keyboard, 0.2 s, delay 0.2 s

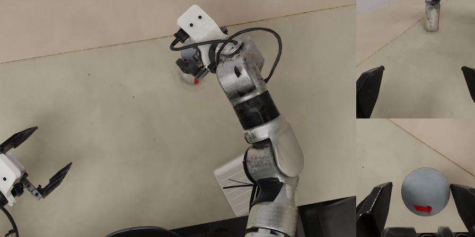R 29 871 380, -42 81 40, 70 1 71, 62. L -222 861 194, 66 27 71, 71 11 -70, 82. Camera 981, 0 96 28, 100 0 0

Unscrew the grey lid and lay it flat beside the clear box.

R> x53
